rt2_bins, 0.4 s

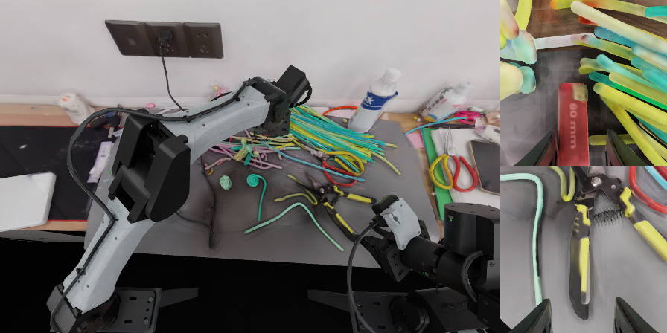R 152 -242 72, 49 36 -79, 60 -80 0, 42. L 467 -41 24, 47 -3 -88, -9 -100 -1, 33. Camera 59 4 557, 46 1 -89, 2 -100 -1

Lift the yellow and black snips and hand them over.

0 128 128 128 128 128 128 145 129 128 128 127 128 127 179
